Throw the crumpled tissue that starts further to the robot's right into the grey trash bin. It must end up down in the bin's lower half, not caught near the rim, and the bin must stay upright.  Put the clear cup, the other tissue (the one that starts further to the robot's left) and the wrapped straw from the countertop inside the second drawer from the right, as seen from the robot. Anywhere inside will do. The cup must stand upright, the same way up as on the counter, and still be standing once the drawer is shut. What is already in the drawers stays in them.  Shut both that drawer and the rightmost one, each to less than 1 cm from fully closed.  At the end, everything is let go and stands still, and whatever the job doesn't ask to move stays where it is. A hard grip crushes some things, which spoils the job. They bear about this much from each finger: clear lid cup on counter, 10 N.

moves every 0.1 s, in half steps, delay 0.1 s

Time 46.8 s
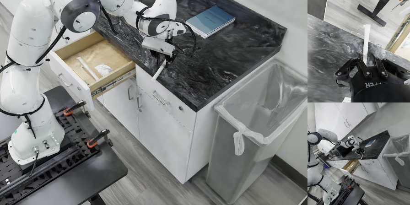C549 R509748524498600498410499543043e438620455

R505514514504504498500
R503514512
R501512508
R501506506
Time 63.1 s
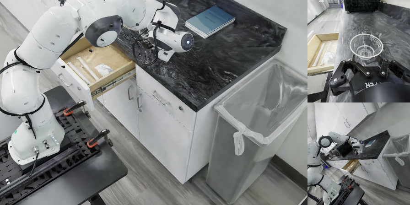C549 R496747568458555572586500551080e451636460

R489488513
R487480517
R486474521
R486468519
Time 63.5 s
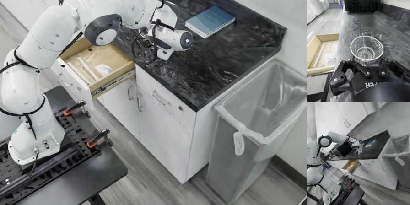C549 R494745569457555572586499552080e450635461

R487462517
R491454511
R493446507498502504500
R494458503499504506500
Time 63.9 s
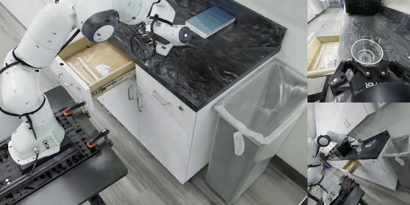C549 R493739571458555572585497552080e448633461

R494472501499502506500
R492486501497502508500
R492494501497502508500
R494498501499502508500
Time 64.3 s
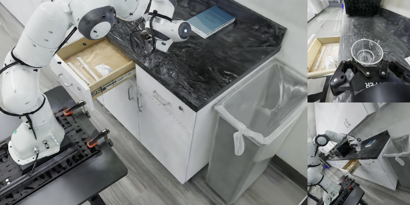C549 R493736571459555572586497552080e446630460

R494498501499502508500
R496496500499502506500
R498496500
hold
